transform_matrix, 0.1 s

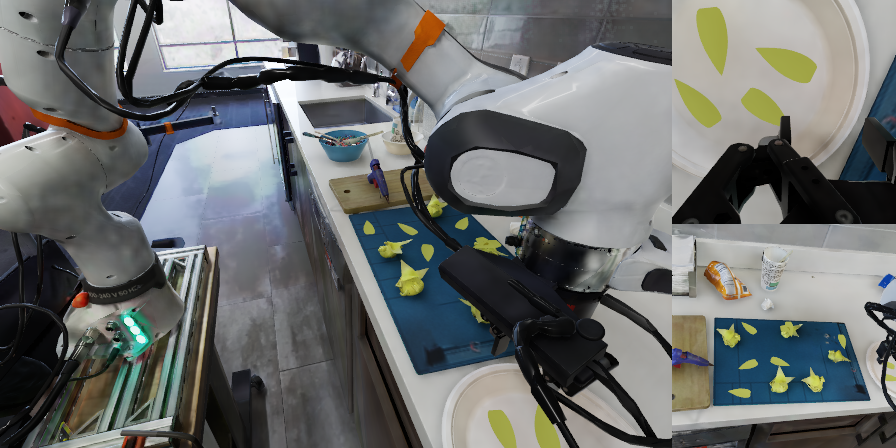R 548 -349 74, 2 -1 -100, -22 98 -2, 57. Camera 289 -535 451, 17 82 -55, 97 -22 -4
matrix: -0.976 -0.218 0.017 0.548 -0.218 0.976 -0.012 -0.349 -0.014 -0.016 -1.000 0.074; gripper: 0.057

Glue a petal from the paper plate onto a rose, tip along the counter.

matrix: -0.963 -0.268 -0.006 0.535 -0.268 0.963 0.003 -0.392 0.005 0.004 -1.000 0.074
